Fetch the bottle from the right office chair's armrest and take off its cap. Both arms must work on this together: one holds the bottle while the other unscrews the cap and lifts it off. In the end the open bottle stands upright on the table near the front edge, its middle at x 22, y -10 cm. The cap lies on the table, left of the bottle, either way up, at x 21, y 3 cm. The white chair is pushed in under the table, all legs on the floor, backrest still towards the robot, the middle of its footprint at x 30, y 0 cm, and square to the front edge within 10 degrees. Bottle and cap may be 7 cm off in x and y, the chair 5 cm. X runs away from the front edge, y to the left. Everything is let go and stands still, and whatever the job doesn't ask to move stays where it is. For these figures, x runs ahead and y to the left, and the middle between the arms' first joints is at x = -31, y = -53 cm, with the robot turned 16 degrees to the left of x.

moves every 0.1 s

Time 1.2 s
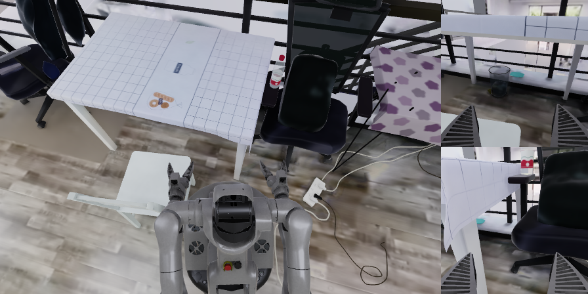C562 R572802387496536593600502504119e558752225 L444801383497535594600497505119e448748220

L502503495499499500500
L504505490
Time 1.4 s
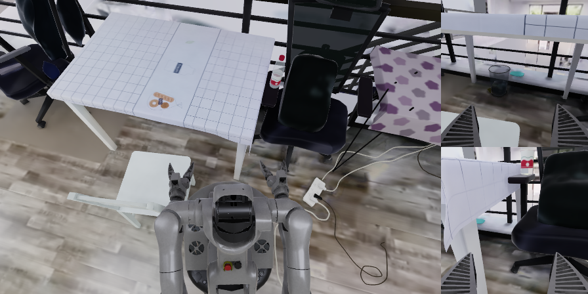C562 R572802387496536593600502504119e558752225 L445801382497536593600497505119e448747220

L506510477497496500484
L509516467496493500484
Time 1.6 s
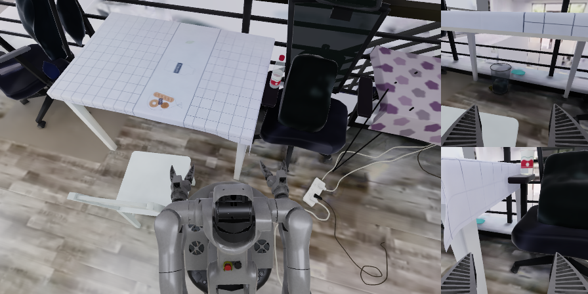C562 R572802387496536593600502504119e558752225 L447803377494537593600496508106e450742218

L513524454494491501473
L516528444492490501482e506453490
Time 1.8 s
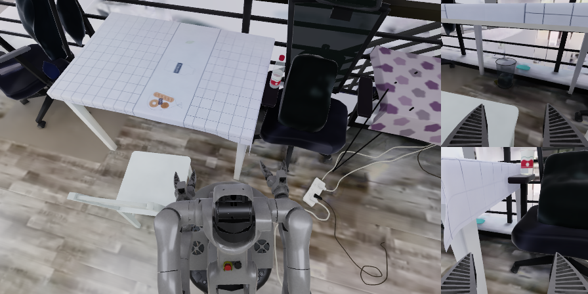C562 R572802387496536593600502504119e558752225 L450808368487541590599497516087e452734216

L516530438491491500474e504455493
L517530438491492500483
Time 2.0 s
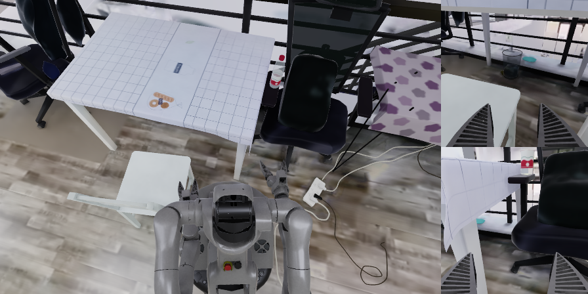C562 R572802387496536593600502504119e558752225 L454813356481546587598498522068e453725214

L512529437491497501483
L507527437490502501493
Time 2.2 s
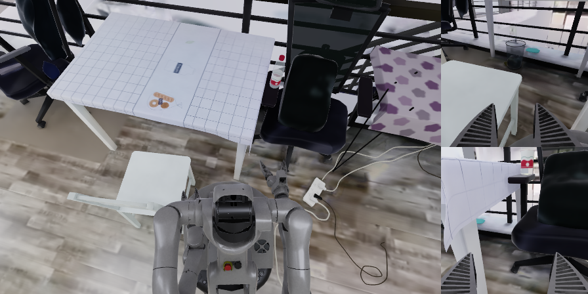C562 R572802387496536593600502504119e558752225 L456819344480551584597500523058e452717214

L500525436489509500500
L494524435489514500500
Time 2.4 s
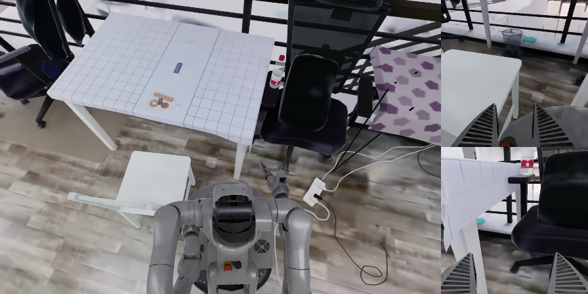C562 R572802387496536593600502504119e558752225 L455824332486557581599502516056e446709215

L493522435488519500508
L491521434487521499508
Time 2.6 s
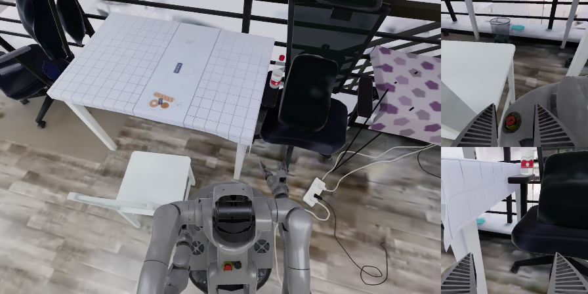C562 R572802387496536593600502504119e558752225 L452828319497564577600503502061e437700218

L484515442490518498512e456468523
L478511450493515498508
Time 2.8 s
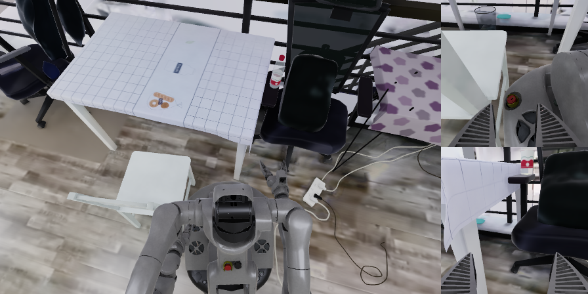C562 R572802387496536593600502504119e558752225 L448831309506568573599502490068e429695222

L467504464497510499514
L458498474501505499511
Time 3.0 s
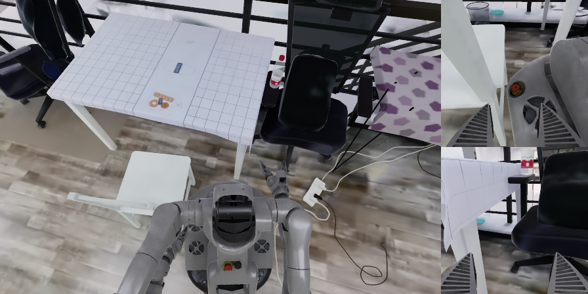C562 R572802387496536593600502504119e558752225 L443832303510569571599501484074e424692225

L448491486505500498516e494502502
L440486495507497498512e498508498
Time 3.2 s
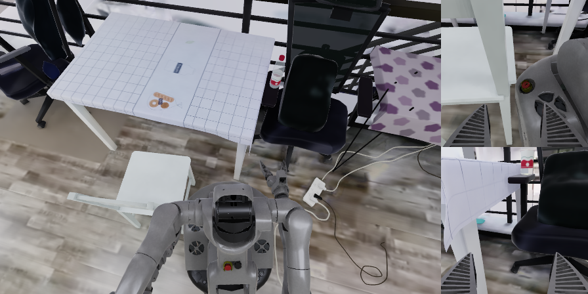C562 R572802387496536593600502504119e558752225 L429829299512566574599500485086e422693226

L437484500509495499516
L437484501510495499512
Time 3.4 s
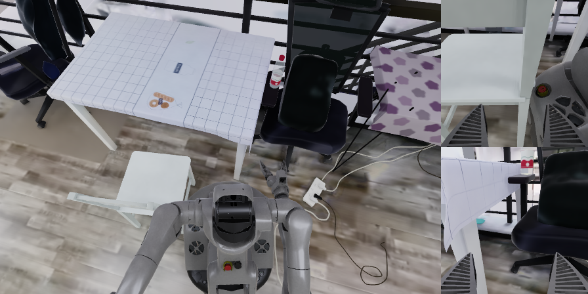C562 R572802387496536593600502504119e558752225 L419827299509563577599500488093e421694226

L441481504511495499513
L444478506512496499508e493524498
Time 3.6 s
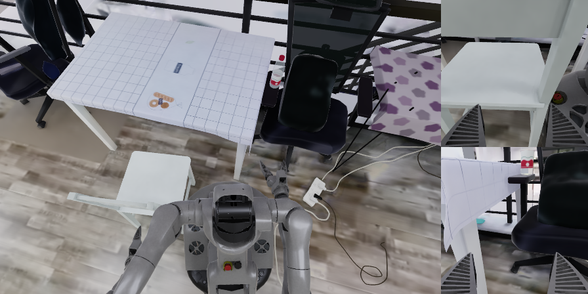C562 R572802387496536593600502504119e558752225 L404822299506555583600500493103e417700227

L450473509515496500508e498527495
L452468511517495500505
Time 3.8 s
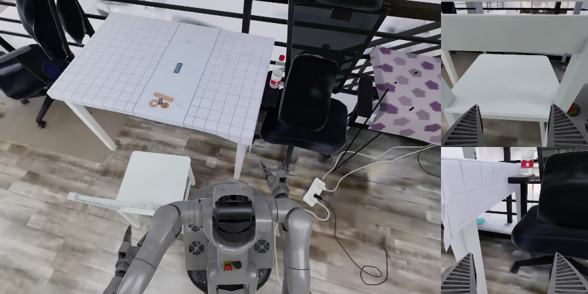C562 R572802387496536593600502504119e558752225 L393816300503546589600500497108e416705226

L458465514518496500500
L462464515519496500500e505531493
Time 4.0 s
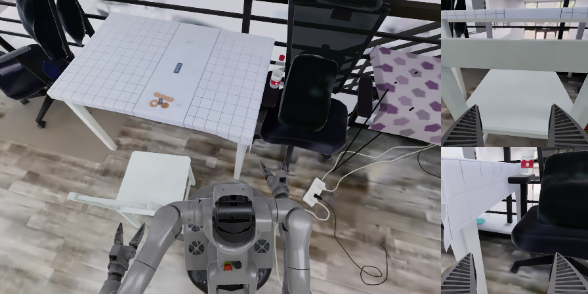C562 R572802387496536593600502504119e558752225 L385808303500534594600500500109e416710225

L469469514516497500500e510529492
L473475510513496500500
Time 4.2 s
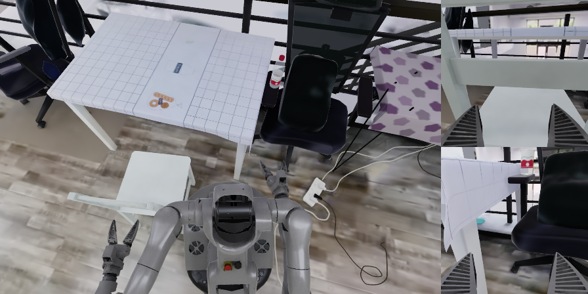C562 R572802387496536593600502504119e558752225 L379802305498523597600501502109e417715224

L482484507509497499500
L489490505506499499500
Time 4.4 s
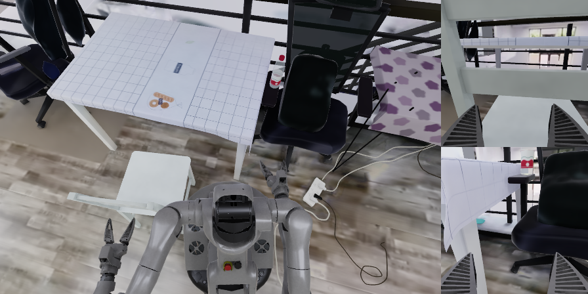C562 R572802387496536593600502504119e558752225 L375799306497518598600500503109e418718224

L494496502503500500500
L497500501
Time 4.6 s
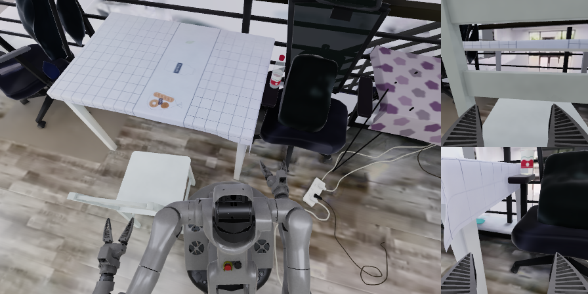C562 R572802387496536593600502504119e558752225 L375798307497516599600500503109e418719224

L499500500
hold
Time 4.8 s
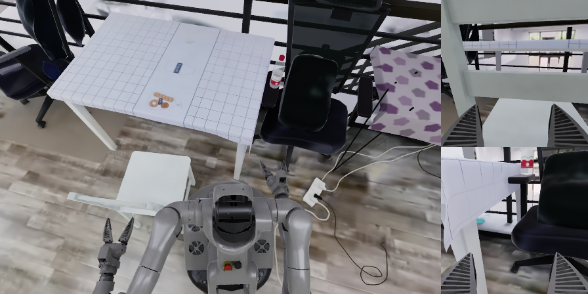C562 R572802387496536593600502504119e558752225 L375798307497516599600500503109e418720224

hold
L500500503
L500500507
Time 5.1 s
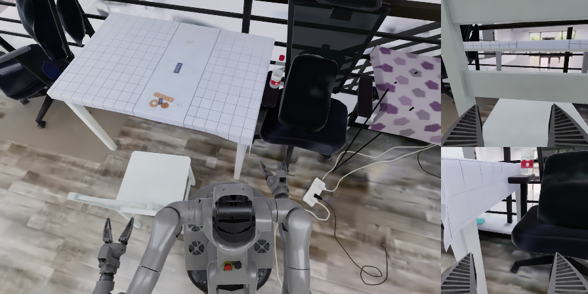C562 R572802387496536593600502504119e558752225 L374798307496516599600500504109e418720224

L502500514
L505500518
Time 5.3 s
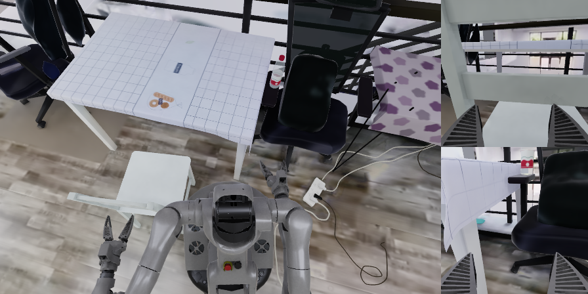C562 R572802387496536593600502504119e558752225 L374798310496516599600500504109e417719224

L506500520
L506501519
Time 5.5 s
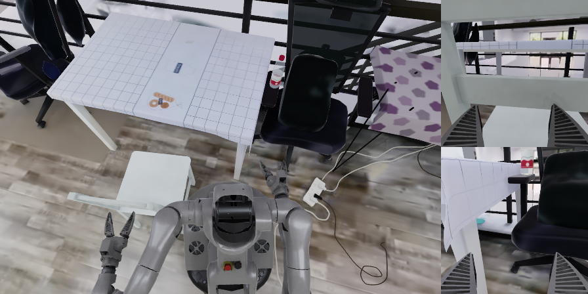C562 R572802387496536593600502504119e558752225 L375798314496516599600500504109e416718225

L506501516e502499499
L505501514e503499498
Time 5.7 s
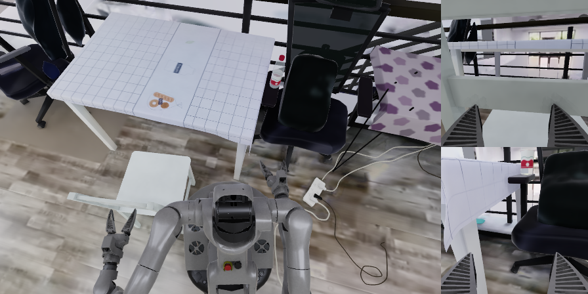C562 R572802387496536593600502504119e558752225 L376798317497516599600500503109e416718225

L502500514
L503500514500501499500
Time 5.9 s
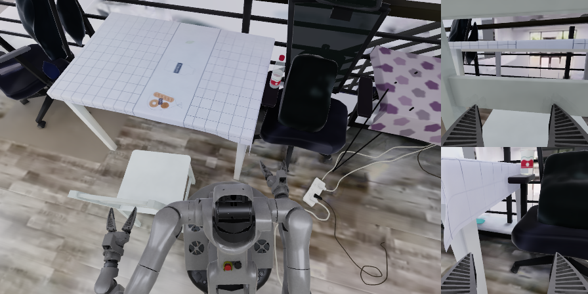C562 R572802387496536593600502504119e558752225 L376798320496516599600500504109e416718225

L503500515
L503500516500503500500
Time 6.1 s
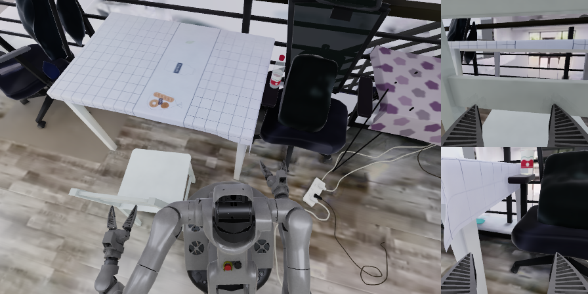C562 R572802387496536593600502504119e558752225 L376798322497516599600500503110e415718225

L503500518500504500500
L503501521500504500500
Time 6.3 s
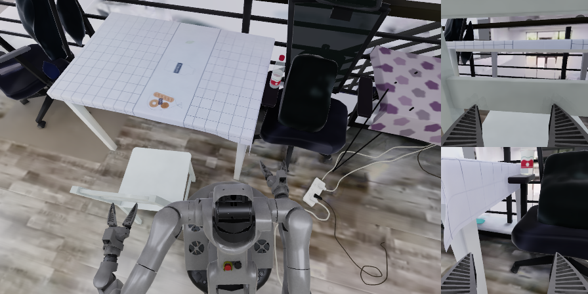C562 R572802387496536593600502504119e558752225 L376798326500516599600500500110e413718227

L504501522501504500500
L504501522501504499500e492505506
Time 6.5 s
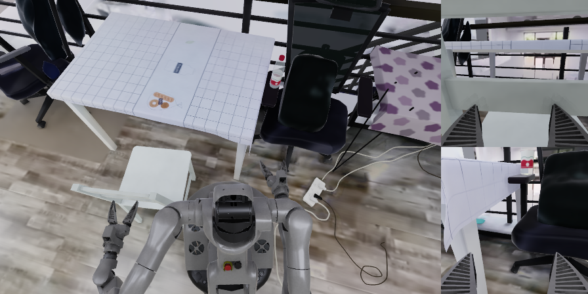C562 R572802387496536593600502504119e558752225 L377798329502516599600500498110e412718228

L504501528501505499500
L504500525501504500500
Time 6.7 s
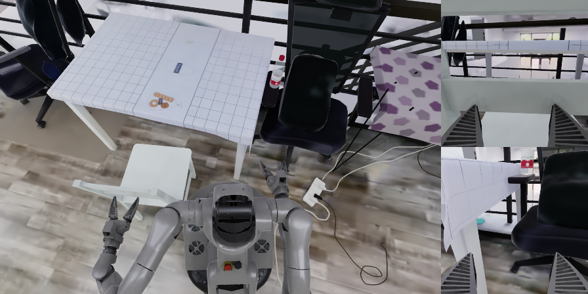C562 R572802387496536593600502504119e558752225 L377798334505515599600499495110e409720229

L505500526501504500500
L505500528501504500500
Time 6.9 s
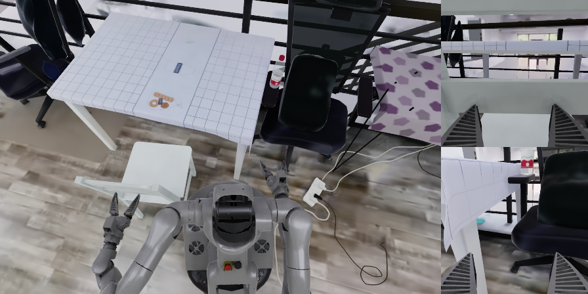C562 R572802387496536593600502504119e558752225 L378798339507515599600499493110e407721231

L505500529501505500500
L506500529501505500500
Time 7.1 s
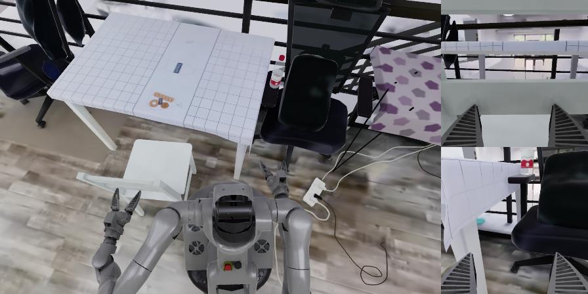C562 R572802387496536593600502504119e558752225 L378798343510514599600499490111e405721233

L506500529501504500500
L508500530501504500500
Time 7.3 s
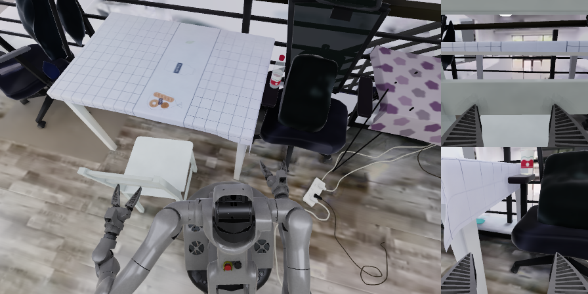C562 R572802387496536593600502504119e558752225 L378798348512513598599500488111e403723235

L509500531501504500500
L510500531501505500500
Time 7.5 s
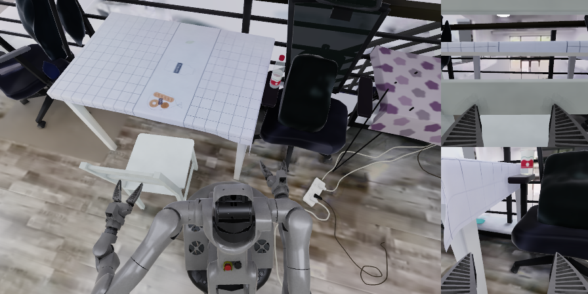C562 R572802387496536593600502504119e558752225 L379798355515513598599500485111e401724238

L511500529501504500500e494511509
L510500529501504500500e495512508
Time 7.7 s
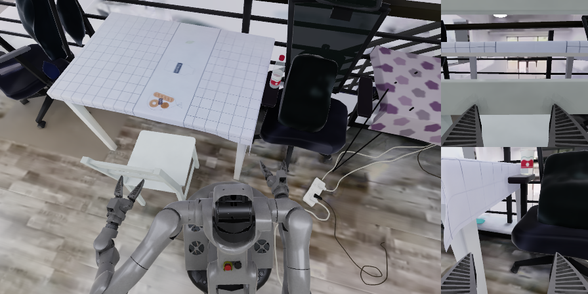C562 R572802387496536593600502504119e558752225 L381798361517512598599500483111e399726240

L510500528501504499500
L510499528502503500500
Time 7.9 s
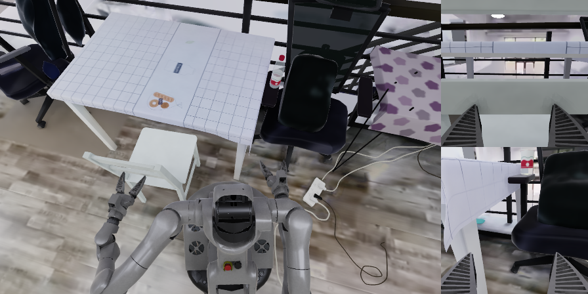C562 R572802387496536593600502504119e558752225 L382798366519511598598499481111e398728242

L510499528502503500500
L510499529
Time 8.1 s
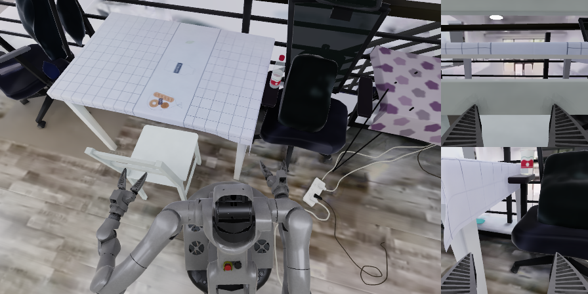C562 R572802387496536593600502504119e558752225 L383798371520510597598499480111e396730244

L511500529501502500500
L512500529501502500500
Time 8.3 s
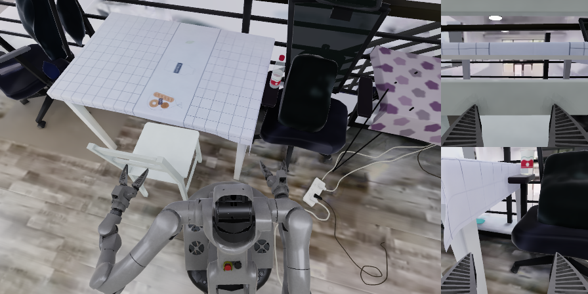C562 R572802387496536593600502504119e558752225 L384798377521510597598499479111e395731247

L513500528501503500500
L513500528502503500500
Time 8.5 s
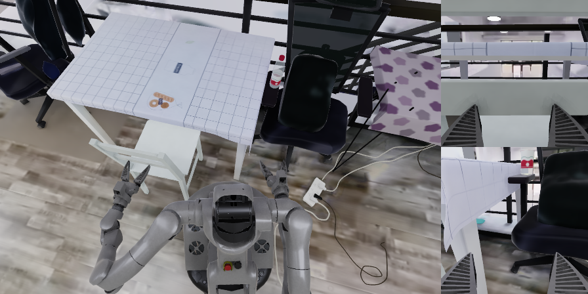C562 R572802387496536593600502504119e558752225 L386798382522509597598499478111e393733249

L513500527502502500500
L512500528502502500500
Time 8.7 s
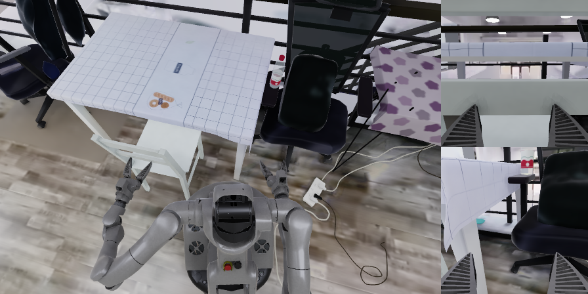C562 R572802387496536593600502504119e558752225 L388798387523507597597499477111e392735252

L512499528
L512499529
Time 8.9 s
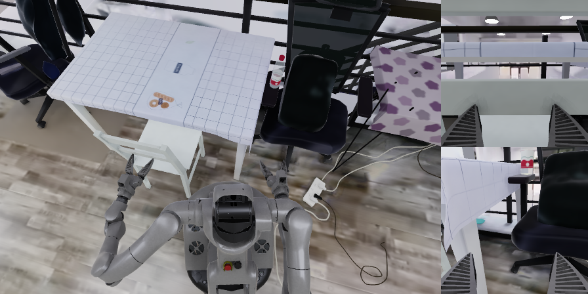C562 R572802387496536593600502504119e558752225 L389798392524507597597499476111e391737255

L512499528501501500500e498514512
L513499528502502499500e499516512
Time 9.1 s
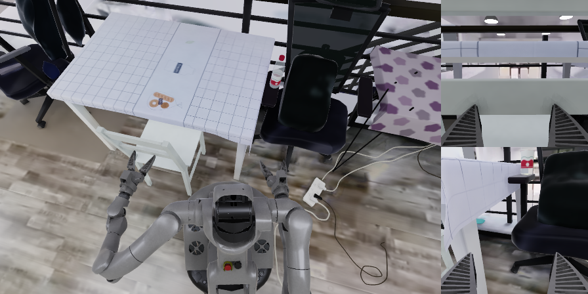C562 R572802387496536593600502504119e558752225 L391799398524506597597499476111e391739258

L514498528
L513498528502501500500
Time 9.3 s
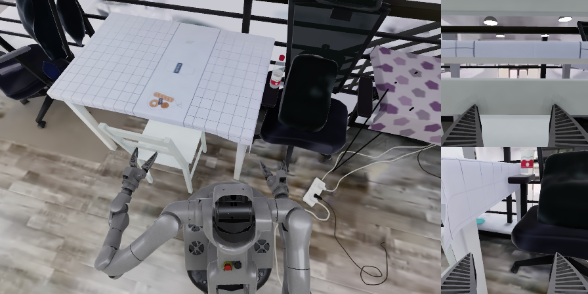C562 R572802387496536593600502504119e558752225 L393799403525505597597498475111e390742260

L513498526
L512497525502501501500
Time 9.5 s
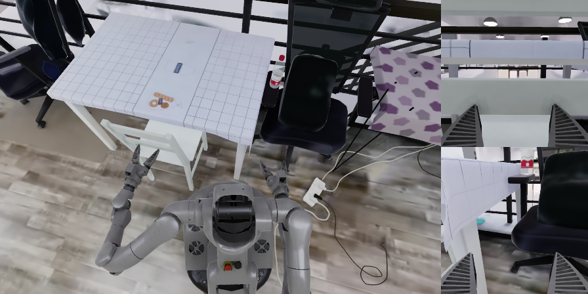C562 R572802387496536593600502504119e558752225 L395799408525504597597499475111e389744264

L512498526502501500500
L513498527
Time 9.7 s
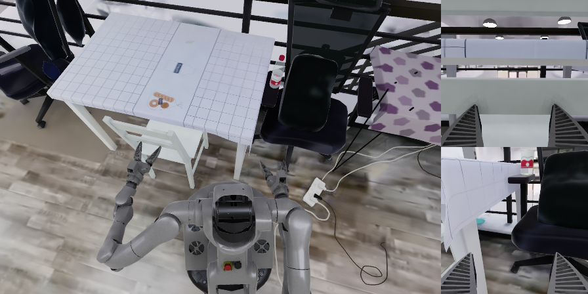C562 R572802387496536593600502504119e558752225 L398799413525503597597498475111e389746267

L512497527502500500500
L512498527e501515516
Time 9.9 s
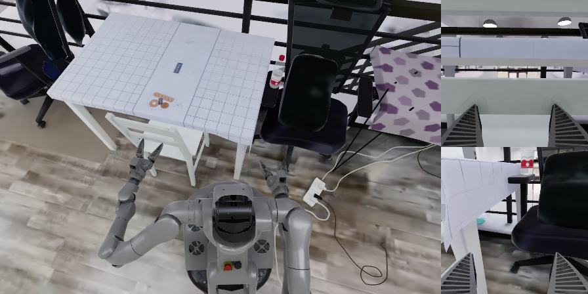C562 R572802387496536593600502504119e558752225 L400799418525502597597498475111e389748270

L512497526502501501500
L510497523
